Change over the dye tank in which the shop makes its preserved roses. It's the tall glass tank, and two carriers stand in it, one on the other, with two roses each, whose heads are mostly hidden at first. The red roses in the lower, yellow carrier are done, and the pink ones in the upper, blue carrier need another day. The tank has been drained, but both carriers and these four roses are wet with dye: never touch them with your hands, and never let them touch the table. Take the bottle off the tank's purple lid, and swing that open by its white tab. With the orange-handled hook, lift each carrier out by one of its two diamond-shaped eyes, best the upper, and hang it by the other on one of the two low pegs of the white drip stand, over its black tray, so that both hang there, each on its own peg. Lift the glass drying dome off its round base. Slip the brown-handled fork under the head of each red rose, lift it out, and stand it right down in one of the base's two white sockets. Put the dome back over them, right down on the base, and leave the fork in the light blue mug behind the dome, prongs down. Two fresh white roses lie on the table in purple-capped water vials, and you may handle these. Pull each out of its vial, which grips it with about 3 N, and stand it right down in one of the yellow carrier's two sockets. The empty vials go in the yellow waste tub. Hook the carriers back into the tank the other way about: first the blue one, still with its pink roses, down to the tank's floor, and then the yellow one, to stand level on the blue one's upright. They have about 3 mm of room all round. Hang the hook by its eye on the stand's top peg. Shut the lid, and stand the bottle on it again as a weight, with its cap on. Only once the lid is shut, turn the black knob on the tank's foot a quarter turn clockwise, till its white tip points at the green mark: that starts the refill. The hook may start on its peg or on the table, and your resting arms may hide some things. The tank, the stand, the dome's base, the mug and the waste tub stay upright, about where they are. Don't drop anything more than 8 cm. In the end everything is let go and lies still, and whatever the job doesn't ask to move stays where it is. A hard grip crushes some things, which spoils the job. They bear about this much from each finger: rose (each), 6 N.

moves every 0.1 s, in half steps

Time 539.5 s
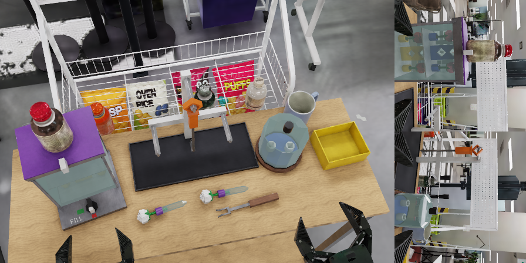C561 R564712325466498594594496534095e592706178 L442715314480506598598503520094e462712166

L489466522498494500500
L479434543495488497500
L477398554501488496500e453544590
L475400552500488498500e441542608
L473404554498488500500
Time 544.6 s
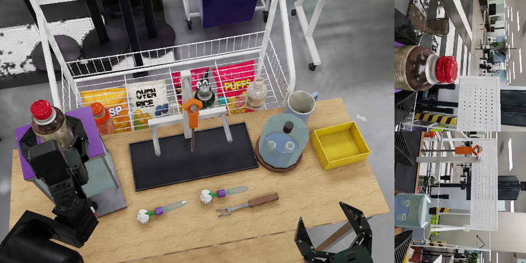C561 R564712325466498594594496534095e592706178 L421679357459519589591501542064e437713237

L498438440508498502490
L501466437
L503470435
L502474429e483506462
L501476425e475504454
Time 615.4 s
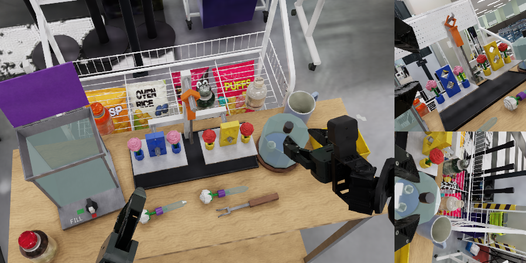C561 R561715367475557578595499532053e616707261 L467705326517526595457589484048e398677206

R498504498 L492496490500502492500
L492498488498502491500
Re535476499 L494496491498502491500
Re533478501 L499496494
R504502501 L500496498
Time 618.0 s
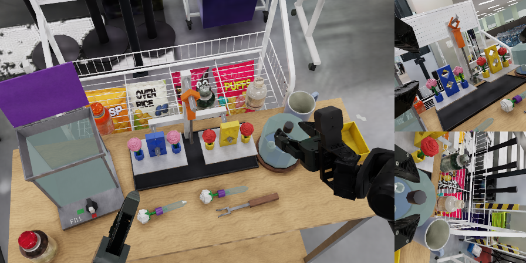C561 R558723377475558578595500531049e617703265 L465705324520526594462591483048e396670205

R496500501500500502460
R496500499500500502465
R498500500500500500483
R500500500502500500488
R500500500502500500489
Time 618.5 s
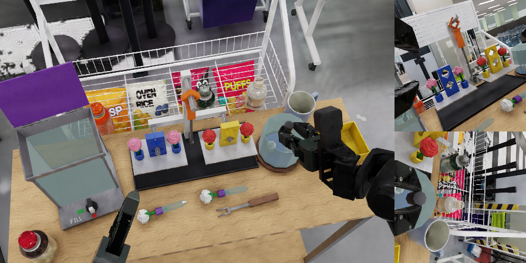C561 R558723377475557578595500531022e617704265 L465705324520526594462591483048e396670205

R500500500500500500488
hold
hold
hold
hold
R500464500
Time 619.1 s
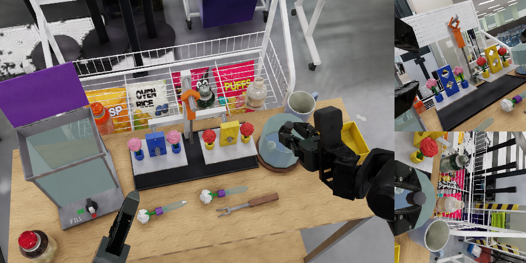C561 R558722376475558577595500531022e618703265 L465705324520526594462591483048e396670205

R500428500
R518416491
R543428480505502503490
R560462467e562476468
R563480464e573474452
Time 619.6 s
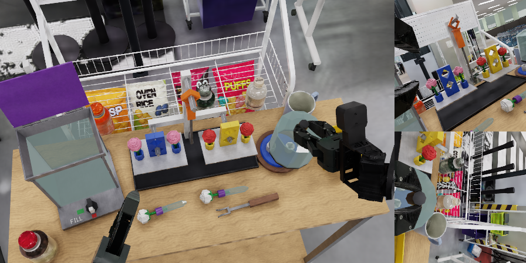C561 R565710370474558577595501532022e623700264 L465705324520526594462591483048e396670205

R563490460
R536492475
R538490475
R548488465
R561488459e550476435
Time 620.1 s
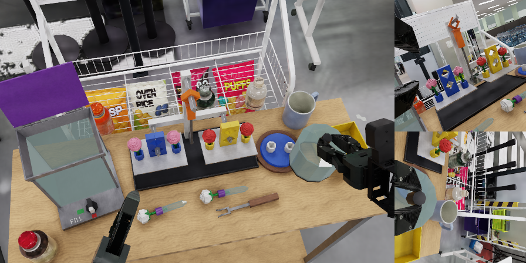C561 R577710360474558577595501532022e633697252 L465705324520526594462591483048e396670205

R539488477e536478456
R539490477
R550490467
R567490463
R541492478
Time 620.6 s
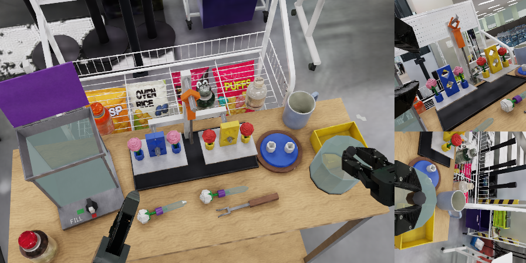C561 R589710352474558577595501531022e639694238 L465705324520526594462591483048e396670205

R542496482e515488458
R555498479e517486446
R574498478
R560516486
R547532491
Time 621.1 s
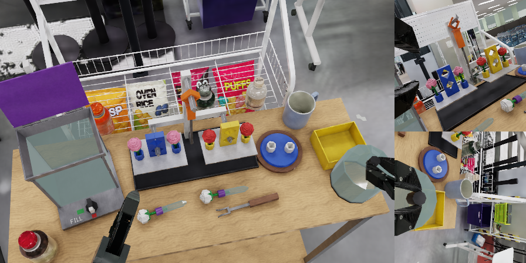C561 R602714347474558577595500531022e641693226 L465705324520526594462591483048e396670205

R526526493
R510522500
R503522505
R498526502
R498520502
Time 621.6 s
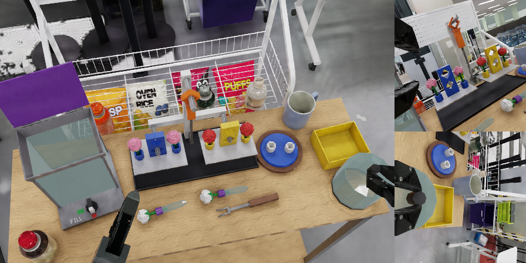C561 R605721346475558577595501531022e640694221 L465705324520526594462591483048e396670205

R499512504
R499508504
R497506504
R499506504
R499508504
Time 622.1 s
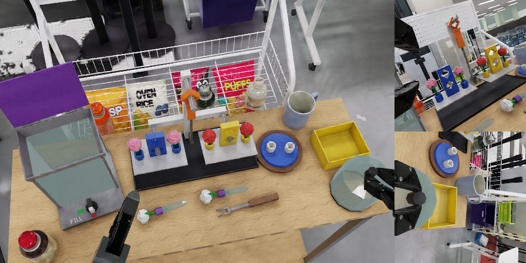C561 R605725346475558577595501531022e640695219 L465705324520526594462591483048e396670205

R499508504
R500506502
hold
hold
R500502500500500500531
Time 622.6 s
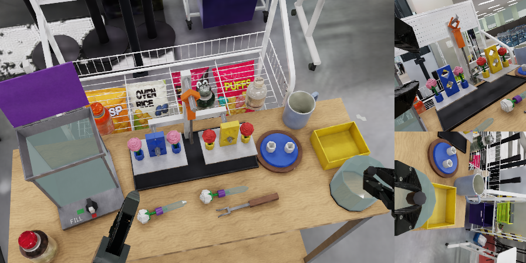C561 R605725347474557578595500531024e640695219 L465705324520526594462591483048e396670205

R500502500500500500531
R500502498500500500526
R500502498500500500511
hold
hold
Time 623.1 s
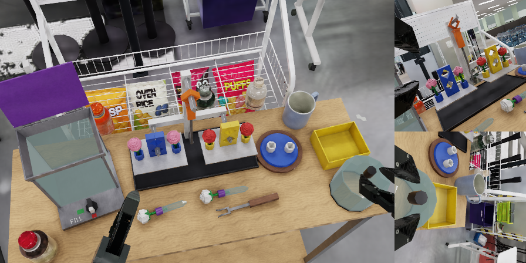C561 R605726346474557578595500531052e640695218 L465705324520526594462591483048e396670205

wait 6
R495460493500498500493
R493420486502496500493
R470436498508486500494
R442480502510478502500
R438510495505480505500
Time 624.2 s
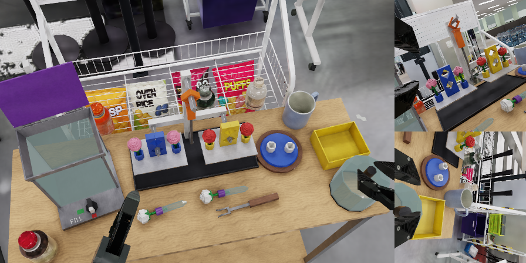C561 R597716345465553577591501541045e641693220 L465705324520526594462591483048e396670205

R437516497505480503500
R431520500507476504500
R425524497507474506500
R456520497502486502500
R456520497500484500500
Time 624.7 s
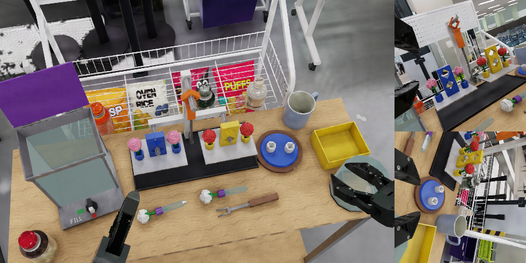C561 R582719345450548572582501557045e642692221 L465705324520526594462591483048e396670205

R441520500504474499500
R449520500502478498500
R456522497499476494500
R449522498500470490500
R453526499498468487500
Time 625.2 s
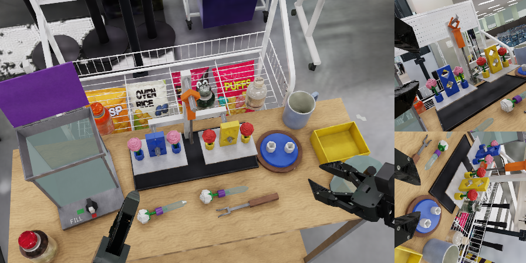C561 R568724344436550559566496575045e645687230 L465705324520526594462591483048e396670205

R458528495495468485500
R464526497496468481500
R466524497496468481500
R470524496496468481500
R474522497494468478500
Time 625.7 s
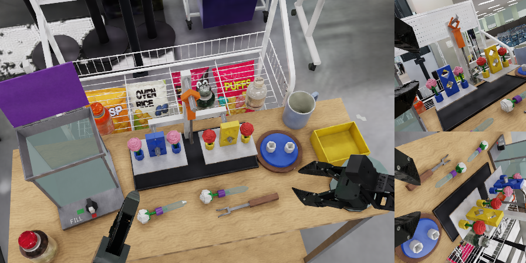C561 R559731342431563536539491592045e646680247 L465705324520526594462591483048e396670205

R476522497495468476500
R478520500495470476500
R476520497494470478500
R476520497494470478500
R476520497492470478500
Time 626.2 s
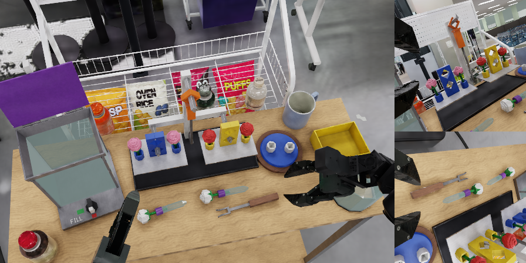C561 R553737340439578512508491599045e639681262 L465705324520526594462591483048e396670205

R476520497493470476500
R480518498496472479500
R482516498495478483500
R488514500497482487500
R492506500497490493500
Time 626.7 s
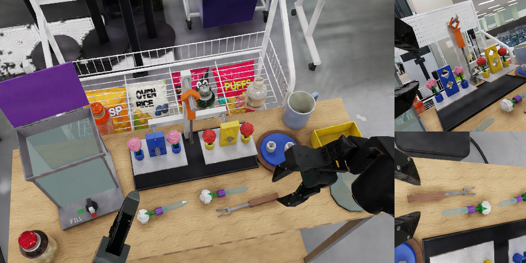C561 R549741339451587497486496599045e630683273 L465705324520526594462591483048e396670205

R496506501497492493500
R494510499498488489500
R490510498498486489500
R490510498496486489500
R494508501498490491500
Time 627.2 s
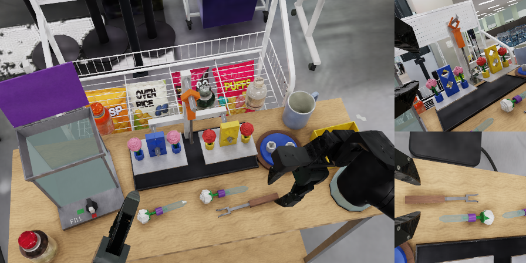C561 R547744338460591490475500597045e625683278 L465705324520526594462591483048e396670205

R496504501
hold
hold
hold
R492520500
R486536499
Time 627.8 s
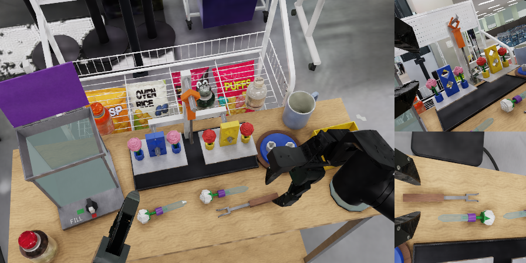C561 R545746338461591490474500597045e624683279 L465705324520526594462591483048e396670205

R485542493
R495526497
R495520497
R492520498
R491522496
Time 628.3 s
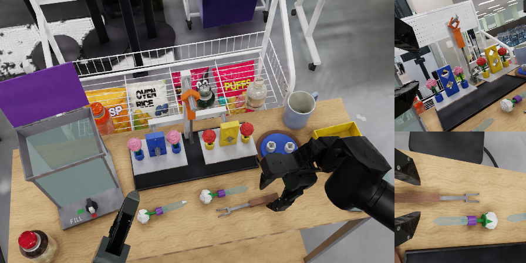C561 R543752338461591489474500597045e622686279 L465705324520526594462591483048e396670205

R494518499
R496516499
R496518497
R495518497
R495514497
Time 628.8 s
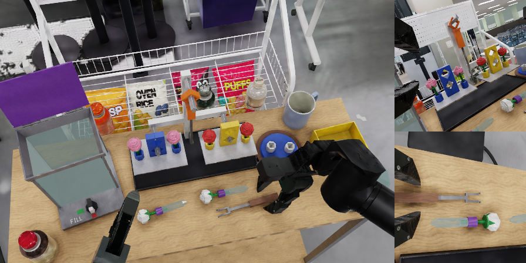C561 R542756337461591489474500597045e620687279 L465705324520526594462591483048e396670205

R496508499500500500462
R500504500500500500462
R500502500500500500471
R500502500500500500489
R500502500500500500493
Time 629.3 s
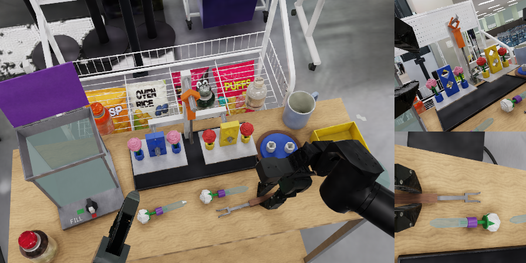C561 R542756337461591489474500597015e620687279 L465705324520526594462591483048e396670205

R500502500500500500493
R500502500500500500493
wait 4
R500472498502508500490
R500442498502516500490
R500438500502524502490
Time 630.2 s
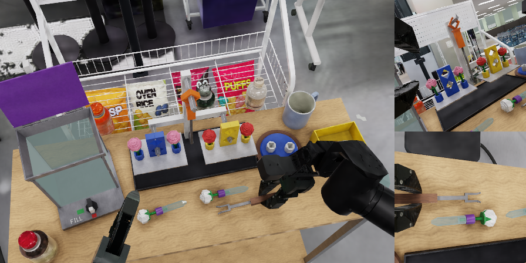C561 R542750337460591493482500598015e622687278 L465705324520526594462591483048e396670205

R498452500502532502490
R499468496502536502490
R497472493502536502490
R497472495502536502490
R493470494503536505490
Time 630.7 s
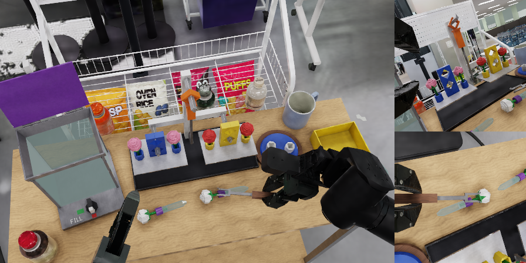C561 R542743336459591508516499599015e622689276 L465705324520526594462591483048e396670205

R495472493503538505490
R495472493501538504490
R496476497502528511490
R496482497502520502490
R503484496498530498490e532408545
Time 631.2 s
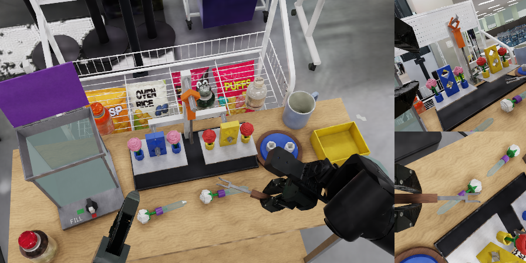C561 R541740335458589518539500592015e620693274 L465705324520526594462591483048e396670205

R507468507501544494490e520414551
R507458504501556496490e508436538
R508446500500564498490e513444527
R508436500502572500490e523444519
R513432507500580502490e526448511
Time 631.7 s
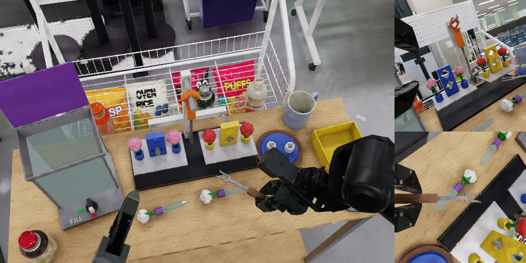C561 R538740335462588528555498583015e621686279 L465705324520526594462591483048e396670205

R523436509498586502490e525460505
R532450515494590499490e518474502
R538470516491586496490e510488500
R534490515491574496490
R518504512495550497490
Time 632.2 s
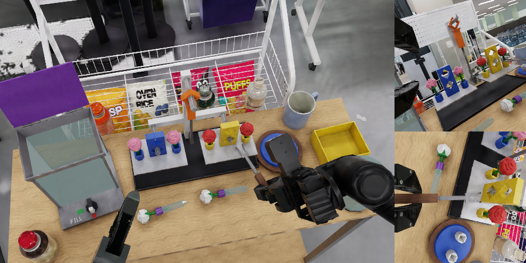C561 R541733340481588544591499542015e623683279 L465705324520526594462591483048e396670205

R497506505498526500490
R490502508500522502490e496494507
R494502511500524502490e498488510
R497500514502524500490
R496500507502514502490
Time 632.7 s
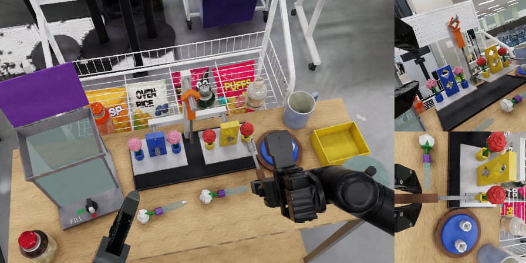C561 R540734343490588547598499521015e621684280 L465705324520526594462591483048e396670205

R494500501
Re505488505
R500496502e505486505
R502494502
R498496502
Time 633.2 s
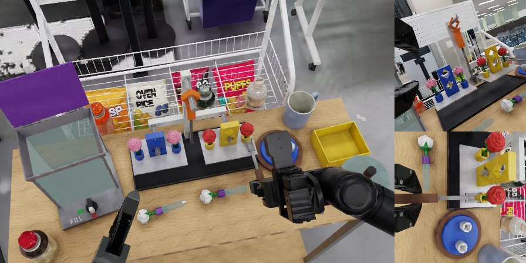C561 R540734343490588547598500520015e621683281 L465705324520526594462591483048e396670205

R500498500
hold
hold
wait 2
R494498511500502500490
R488496520498506500490
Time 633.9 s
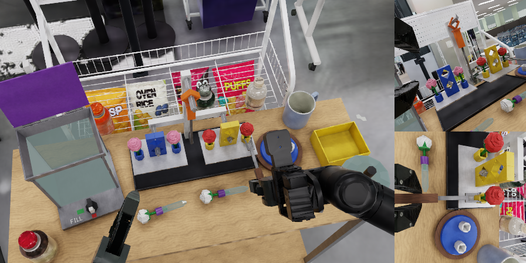C561 R539734344490588547598500520015e621683281 L465705324520526594462591483048e396670205

R489496524
R493498523e492474519
R496500520e498470518
R502500513
R500502510
